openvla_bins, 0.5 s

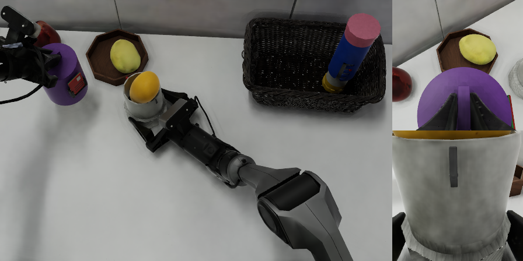R -103 -51 1033, -75 -53 38, 65 -69 31, 89. L -276 -140 909, 43 -23 87, 79 56 -24, 10. Camera 951, 0 -41 -91

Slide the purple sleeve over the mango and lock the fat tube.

128 128 128 128 128 128 197 184 110 69 131 134 134 0
